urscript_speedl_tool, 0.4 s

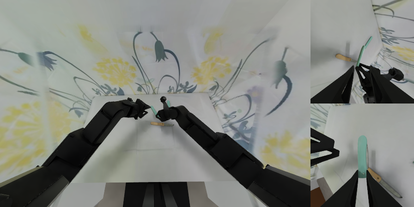R 24 540 211, -58 79 17, 76 47 44, 19. L -43 497 237, 63 71 31, 47 -67 58, 39. Base. Camera 641, 1 87 49, 100 -1 0

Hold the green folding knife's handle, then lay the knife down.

speedl(in_tool([-0.040, 0.031, -0.039, 0.16, 0.13, 0.50]), a=5) # right
rq_move(255) # right
speedl(in_tool([0.005, 0.064, 0.038, -0.03, -0.38, 0.42]), a=5) # left
rq_move(153) # left
set_base([0.000, 0.000, 0.000])
